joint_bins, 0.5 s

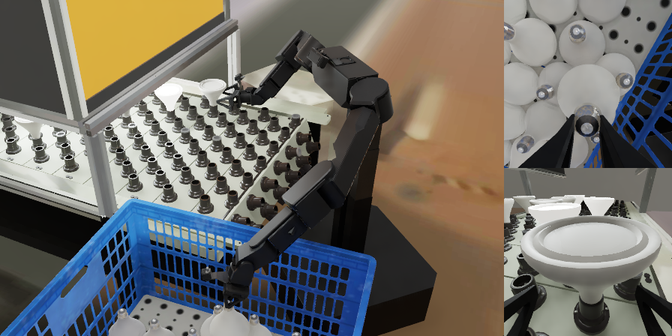R joints 49 66 -6 -116 -88 -45 -40, 269 -544 93, 86 -51 -10, -51 -86 -1, 98. L joints 71 -42 -111 34 94 -22 -37, 574 460 -42, 31 -5 -95, -29 -96 -4, 24. Camera 880 1477 1156, -29 -77 -56, -94 35 0

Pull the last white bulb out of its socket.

108 132 139 141 127 133 135 255 123 131 128 119 128 123 131 45
